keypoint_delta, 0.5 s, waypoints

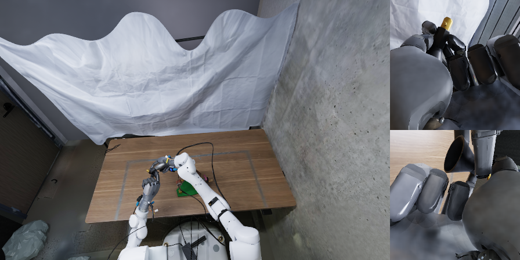R -312 1009 554, -67 42 -61, 17 -71 -68, 17, tips -66 -152 218, -66 -178 219, -31 -144 124, -10 -148 121, 4 -149 111. L -297 1015 553, -27 -9 96, 44 -90 4, 16, tips -48 147 223, -46 173 224, -23 143 133, -4 147 129, 11 154 118. Camera 1311, -2 75 67, 100 3 0

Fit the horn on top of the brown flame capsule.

R500500500498509508502491491t497505502i498495501m500500500r500500500l500500500 L498500501492514498507485499m500500500l500500500
